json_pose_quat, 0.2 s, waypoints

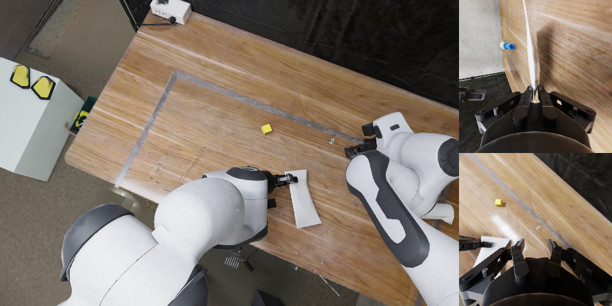R 674 -158 187, 26 23 -94, 69 -72 2, 55. L 532 -27 65, 44 -69 -57, -29 50 -82, 10. Camera 311 103 1036, 23 9 -97, 38 -93 0
{"right": {"position": [0.674, -0.158, 0.187], "rotation": [0.057, -0.913, -0.368, -0.168], "gripper": 0.055}, "left": {"position": [0.532, -0.027, 0.065], "rotation": [0.137, -0.238, 0.854, -0.442], "gripper": 0.010}}

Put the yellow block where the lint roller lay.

{"right": {"position": [0.640, -0.211, 0.214], "rotation": [0.067, -0.911, -0.375, -0.159]}, "left": {"position": [0.539, -0.025, 0.060], "rotation": [0.140, -0.266, 0.851, -0.432], "gripper": 0.000}}
